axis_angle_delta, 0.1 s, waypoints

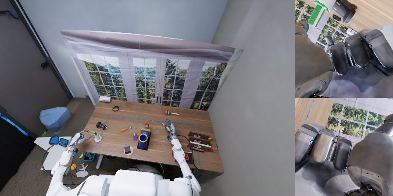R 638 -197 163, 45 89 10, -82 36 45, 95, tips -59 -116 225, -58 -230 224, -17 -148 123, 4 -150 118, 19 -160 112. L 456 517 151, 50 -71 -50, 81 58 -1, 41, tips -70 135 225, -72 188 225, -34 144 124, -13 145 122, 3 152 113. Camera -98 -29 1280, 69 1 -72, 5 -100 4

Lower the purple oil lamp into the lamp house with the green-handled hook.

left position: 1.0 -1.1 -0.6; rotation: 0.08 0.00 -1.00 6.1; gripper: 4.1
